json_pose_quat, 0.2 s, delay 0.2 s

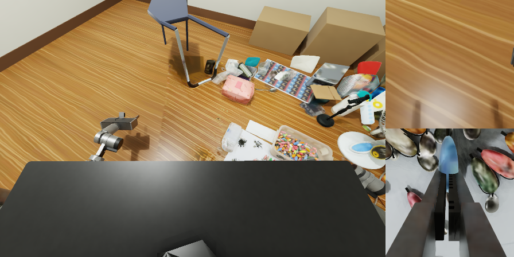R 225 -588 35, 0 0 -100, -99 -15 0, 2. L 601 392 116, 76 0 -65, 0 -100 -1, 92. Base. Camera 144 -1 833, 46 -1 -89, 0 -100 1
{"right": {"position": [0.225, -0.588, 0.035], "rotation": [0.001, 0.757, -0.653, 0.002], "gripper": 0.002}, "left": {"position": [0.601, 0.392, 0.116], "rotation": [0.004, -0.908, 0.005, -0.419], "gripper": 0.092}, "base": [0.000, 0.000, 0.000]}

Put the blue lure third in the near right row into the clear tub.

{"right": {"position": [0.226, -0.590, 0.059], "rotation": [0.001, 0.766, -0.643, -0.001], "gripper": 0.000}}
